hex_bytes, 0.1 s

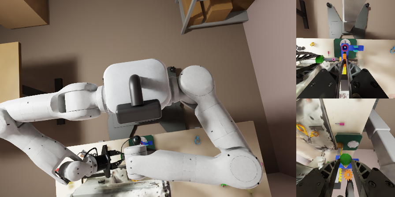R -134 915 -159, 69 72 9, -16 3 99, 30. L -38 861 -125, 0 100 -3, 99 0 15, 9. Camera 1047, 0 99 16, 100 0 0

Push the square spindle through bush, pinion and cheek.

800800800800800800FFF800800800800800800FFF
